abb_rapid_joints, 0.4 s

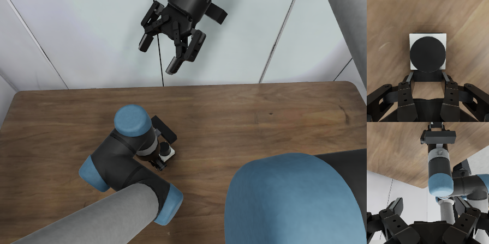R joints -177 -67 57 -49 -55 42, 518 50 393, -47 55 -69, -76 -65 0, 85. L joints -216 -78 131 -148 -91 13, 431 92 27, 5 -6 -100, -76 -64 0, 42. Camera 144 8 756, 51 -2 -86, -4 -100 0
T_ROB_R: MoveAbsJ [-177.0,-66.7,57.4,-48.6,-55.3,42.2], vmax, fine, tool0;
T_ROB_R: g_MoveTo 84.7;
T_ROB_L: MoveAbsJ [-216.4,-77.8,131.3,-147.7,-91.2,13.4], vmax, fine, tool0;
T_ROB_L: g_MoveTo 41.8;

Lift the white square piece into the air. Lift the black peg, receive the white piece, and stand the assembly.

T_ROB_L: MoveAbsJ [-216.4,-77.5,131.6,-148.1,-91.2,13.4], vmax, fine, tool0;
T_ROB_L: g_MoveTo 55.9;
